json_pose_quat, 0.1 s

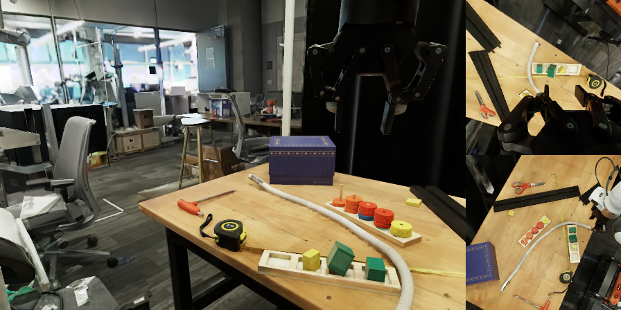R 422 -108 257, 11 13 -98, -58 81 4, 47. Camera 67 -297 316, 61 76 -24, 77 -63 -4
{"arm": {"position": [0.422, -0.108, 0.257], "rotation": [0.074, -0.303, 0.949, 0.045], "gripper": 0.047}}

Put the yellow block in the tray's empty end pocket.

{"arm": {"position": [0.428, -0.082, 0.221], "rotation": [0.056, -0.417, 0.907, 0.029], "gripper": 0.048}}
